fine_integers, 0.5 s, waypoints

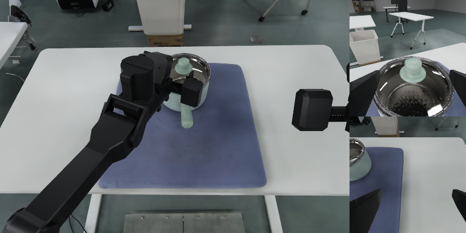R 348 -248 285, 77 2 -63, 2 -100 -1, 86. L 504 36 211, 89 -38 -24, -39 -92 0, 86. Camera 88 17 612, 56 3 -83, 2 -100 -3
34797,-24838,28452,-28226,-194,-13381,8600,50411,3645,21090,22515,-4568,17610,8600

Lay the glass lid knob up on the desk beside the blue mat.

34803,-24839,28470,-28214,-194,-13406,8600,52814,2647,19700,22523,-4568,17605,6232
